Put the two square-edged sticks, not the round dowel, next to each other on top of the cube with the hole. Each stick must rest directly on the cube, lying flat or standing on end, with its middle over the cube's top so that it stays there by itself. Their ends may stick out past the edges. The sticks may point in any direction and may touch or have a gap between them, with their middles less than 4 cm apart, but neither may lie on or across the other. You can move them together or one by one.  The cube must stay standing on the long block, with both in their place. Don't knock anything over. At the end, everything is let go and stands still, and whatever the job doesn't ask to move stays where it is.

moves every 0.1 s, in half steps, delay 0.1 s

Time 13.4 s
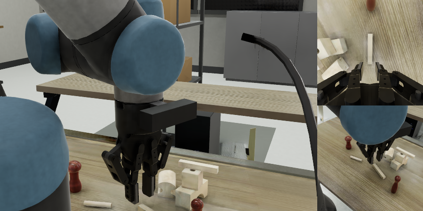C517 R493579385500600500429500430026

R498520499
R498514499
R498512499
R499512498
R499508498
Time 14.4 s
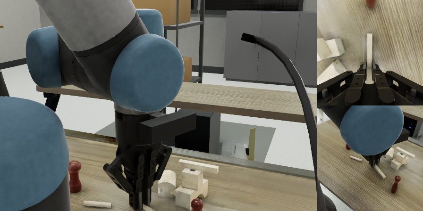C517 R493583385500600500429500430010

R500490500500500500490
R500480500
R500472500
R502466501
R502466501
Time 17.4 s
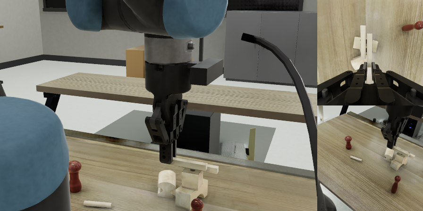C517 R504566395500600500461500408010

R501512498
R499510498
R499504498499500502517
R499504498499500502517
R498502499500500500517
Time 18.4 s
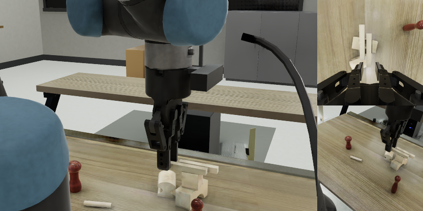C517 R504568394500600500461500408026

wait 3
R500494500
R500488500
R501476502
R503470503
R503478503
R501478502500500500540
R499474502500500500540
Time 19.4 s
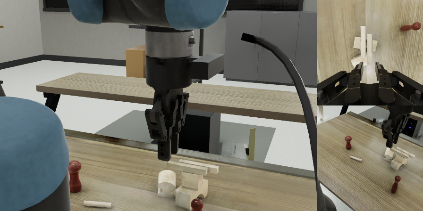C517 R504564395499600500461500408027

R500476500501500498540
R500488500501500498540
R502498501500500500532
R500498500500500500520
R500500500500500500507
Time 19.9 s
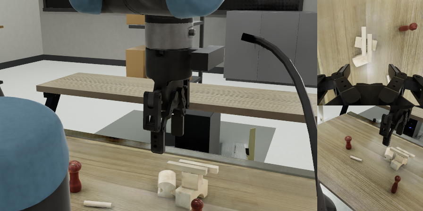C517 R504561395500600500460500408078

hold
hold
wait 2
R502486501
R505454503
R507414504
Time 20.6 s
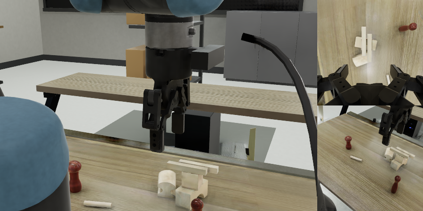C517 R504559395500600500460500408085

R503388503
R499388498
R495418495
R497460497
R500488500
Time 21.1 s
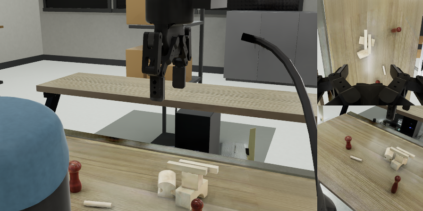C517 R504539395500600500461500408085

R502498501
hold
hold
hold
hold
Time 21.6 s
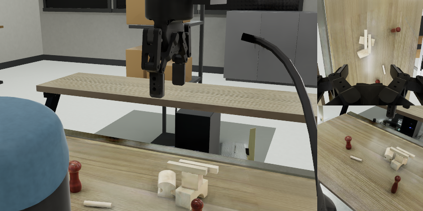C517 R504538395500600500461500408085

hold
hold
hold
hold
hold
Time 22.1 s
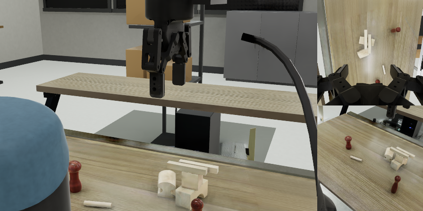C517 R504538395500600500460500408085

hold
hold
hold
hold
hold
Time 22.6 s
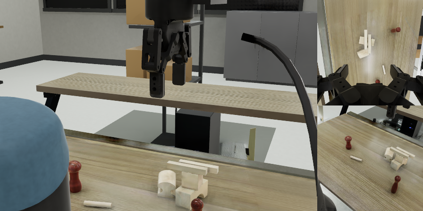C517 R504538395500600500460500408085

done
